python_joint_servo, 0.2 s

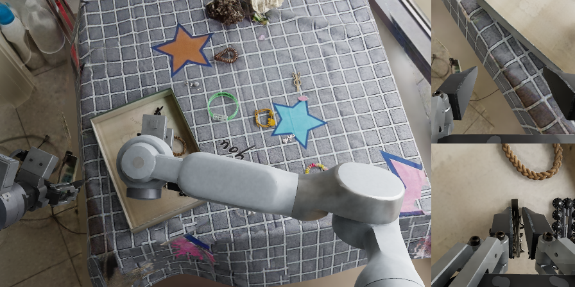R joints -5 92 -60 83 129 -9 83, 396 173 14, 27 4 -96, 10 -100 -1, 13. L joints -21 20 84 -135 -81 31 -16, 313 353 121, 52 -12 -85, -23 -97 0, 69. Camera 115 10 972, 35 6 -93, 16 -99 0
right.servo_j([-0.084, 1.604, -1.053, 1.441, 2.248, -0.160, 1.447])
right.gripper.move(0.013)
left.servo_j([-0.373, 0.356, 1.471, -2.358, -1.405, 0.544, -0.273])
left.gripper.move(0.069)

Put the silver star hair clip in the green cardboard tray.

right.servo_j([-0.083, 1.604, -1.049, 1.439, 2.246, -0.162, 1.447])
right.gripper.move(0.000)
